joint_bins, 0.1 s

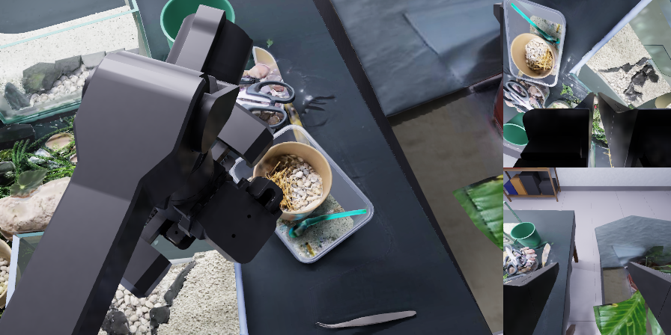R joints 1 70 73 -43 1 1, 355 -307 280, 77 0 -64, -1 -100 0, 86. L joints -39 110 110 -85 -2 109, 298 82 182, 9 -2 -100, -53 85 -7, 4. Camera 90 96 718, 40 -15 -91, -35 -94 0

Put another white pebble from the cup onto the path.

128 128 128 128 128 128 255 130 124 122 130 129 139 6
